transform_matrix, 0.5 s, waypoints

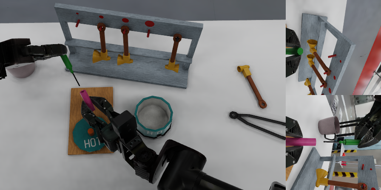R 480 125 74, 75 62 -25, 62 -78 -9, 17. L 570 182 193, 47 -56 -68, -14 -81 57, 15. Camera 147 2 865, 41 -4 -91, -2 -100 3
right matrix: 0.246 0.618 0.746 0.480 0.087 -0.781 0.618 0.125 0.965 -0.087 -0.246 0.074; gripper: 0.017
left matrix: 0.870 -0.141 0.473 0.570 0.171 -0.813 -0.557 0.182 0.463 0.565 -0.683 0.193; gripper: 0.015

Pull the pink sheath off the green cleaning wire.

right matrix: 0.583 0.434 0.687 0.473 0.238 -0.900 0.366 -0.053 0.777 -0.050 -0.628 0.116; gripper: 0.000
left matrix: 0.571 -0.547 0.612 0.496 -0.128 -0.796 -0.591 0.023 0.811 0.259 -0.525 0.243; gripper: 0.000
